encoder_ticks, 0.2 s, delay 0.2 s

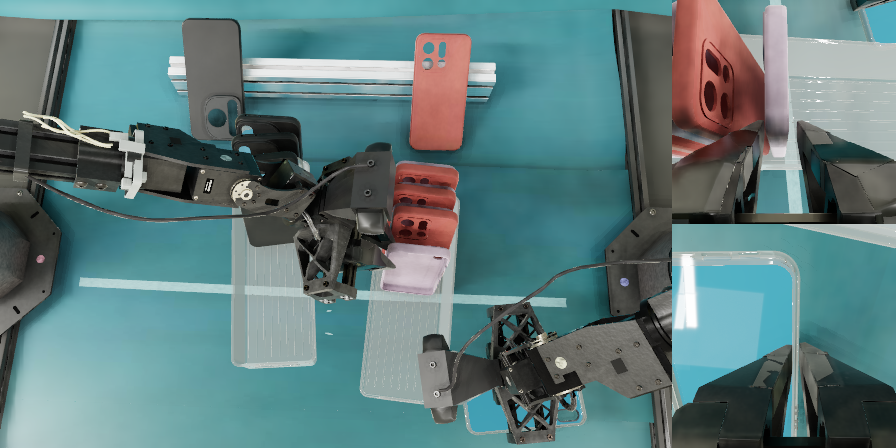R joints 27 1 46 2 44 18, -118 -227 15, 1 -2 -100, 99 13 0, 2. L joints 5 14 15 -40 21 39, 2 -70 127, -17 -70 -70, -99 9 14, 17. Camera -158 -31 790, 28 3 -96, 4 -100 -2
2354,2062,2567,2066,2549,2253,2,2109,2203,2224,1598,2286,2494,17

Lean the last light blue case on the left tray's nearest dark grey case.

2358,2023,2551,2064,2598,2259,0,2124,2109,2273,1634,2322,2457,16
